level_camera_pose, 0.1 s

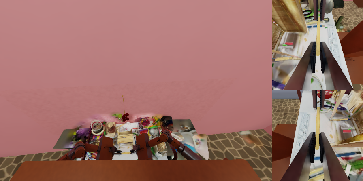R -22 798 216, -67 74 -6, -9 0 100, 7. L -119 799 211, 74 67 6, 9 -1 -100, 7. Base. Camera 871, 0 66 75, 100 -1 0
R494700304433574494491500600007 L470700303574567506509499400007 B500500500

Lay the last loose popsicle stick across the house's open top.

R494697305433574493490500599003 L470697303574567507510499401002
